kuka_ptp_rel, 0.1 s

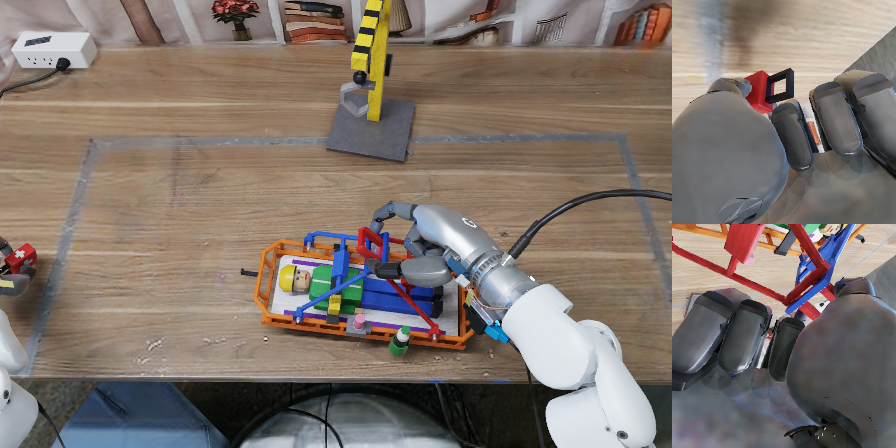R joints -81 -28 -11 -144 -33 -22 27, 408 -21 200, 9 75 -66, -99 14 2, 34, tips -36 -148 228, -32 -191 229, -10 -145 132, 11 -149 125, 27 -153 115. L joints 84 41 -10 -112 42 41 -9, 471 535 58, 39 0 -92, 54 81 23, 20, tips -26 151 233, -27 179 233, -4 146 139, 19 148 135, 33 153 123. Camera 38 34 879, 52 -1 -86, -2 -100 0

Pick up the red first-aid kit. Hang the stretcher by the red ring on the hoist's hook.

R: PTP_REL {A1 1.81, A2 0.29, A3 0.16, A4 0.93, A5 0.61, A6 -0.70, A7 1.10}
R: GRIP(0.0)
L: PTP_REL {A1 -0.17, A2 1.12, A3 1.42, A4 0.14, A5 1.80, A6 0.15, A7 0.06}
L: GRIP(0.0)
